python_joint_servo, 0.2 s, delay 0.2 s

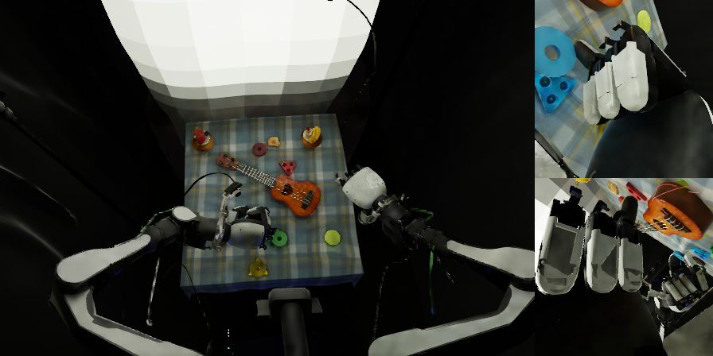R joints -55 -39 47 6 43 -73, 403 -220 67, 2 42 -91, -87 -44 -22, 93, tips 37 135 71, 40 13 87, 26 79 3, 39 82 -12, 57 74 -22. L joints 40 -60 61 84 -52 71, 377 52 49, 51 -22 -83, -45 -89 -3, 42, tips 22 -106 82, 23 -41 88, 19 -76 14, 35 -76 4, 52 -75 -7. Camera 71 33 1095, 37 -2 -93, -6 -100 -1
right.servo_j([-0.958, -0.673, 0.823, 0.105, 0.748, -1.270])
right.gripper.move(0.093)
right.move_thumb(0.037, 0.135, 0.071)
right.move_index(0.040, 0.013, 0.087)
right.move_middle(0.026, 0.079, 0.003)
right.move_ring(0.039, 0.082, -0.012)
right.move_little(0.057, 0.074, -0.022)
left.servo_j([0.692, -1.043, 1.070, 1.465, -0.905, 1.235])
left.gripper.move(0.042)
left.move_thumb(0.022, -0.106, 0.082)
left.move_index(0.023, -0.041, 0.088)
left.move_middle(0.019, -0.076, 0.014)
left.move_ring(0.035, -0.076, 0.004)
left.move_little(0.052, -0.075, -0.007)

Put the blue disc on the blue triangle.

left.servo_j([0.718, -1.027, 1.040, 1.450, -0.900, 1.268])
left.gripper.move(0.036)
